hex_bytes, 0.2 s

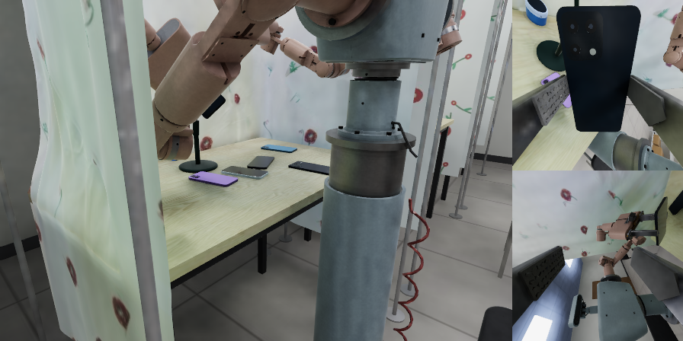R -63 -164 1048, -44 0 -90, 16 98 -8, 82. L -152 53 858, 39 60 69, 73 -66 17, 73. Camera 315, 0 30 95, 100 0 0

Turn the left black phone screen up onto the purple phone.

8008008008008008000008037F68057FF7FB8079DD
